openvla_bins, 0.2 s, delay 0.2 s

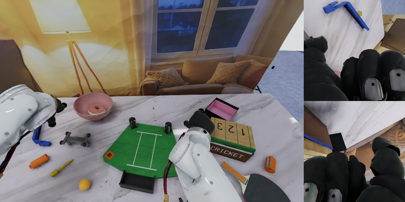R 181 92 599, -18 13 97, -93 29 -21, 43, tips -63 -105 192, -52 -159 205, -50 -116 104, -25 -109 113, -14 -106 107. L -421 65 573, -40 69 60, -27 -71 65, 48, tips -31 108 212, -16 159 215, -23 116 122, -2 110 119, 11 106 111. Camera 619, -2 -72 -69

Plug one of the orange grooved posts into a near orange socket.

128 126 128 129 129 126 125 128 128 128 128 128 128 128 128 128 128 128 128 128 128 128 121 145 126 127 121 112 133 128 128 128 128 128 128 128 128 128 128 128 128 128 128 128
